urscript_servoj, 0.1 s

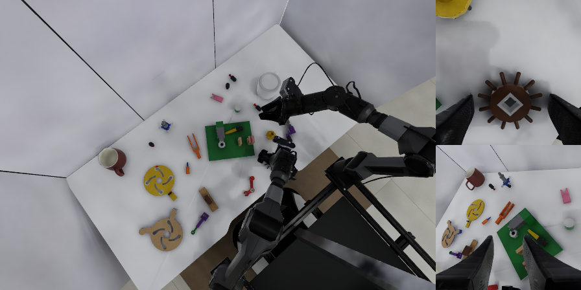R joints 7 81 -52 65 41 -53, 348 -149 255, 52 64 -56, 41 -77 -50, 32. L joints -67 134 -96 3 51 -4, 193 -120 14, 4 -8 -100, -89 -45 0, 84. Camera 240 140 1022, 15 -12 -98, -63 -78 0
servoj([0.1150, 1.4153, -0.9105, 1.1344, 0.7104, -0.9169]) # right
rq_move(172) # right
servoj([-1.1613, 2.3378, -1.6716, 0.0503, 0.8948, -0.0703]) # left
rq_move(41) # left

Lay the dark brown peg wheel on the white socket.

servoj([-1.1613, 2.3378, -1.6716, 0.0515, 0.8944, -0.0705]) # left
rq_move(40) # left
